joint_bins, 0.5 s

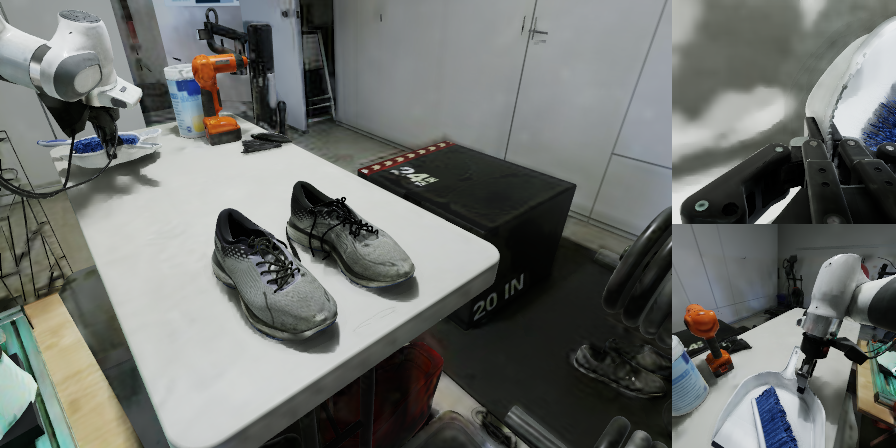R joints 15 15 35 -129 16 158 33, 375 487 66, 0 38 -92, -1 92 38, 8. Camera 145 -606 436, 57 63 -53, 73 -68 -3

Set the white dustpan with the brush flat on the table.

129 128 128 128 128 128 128 0
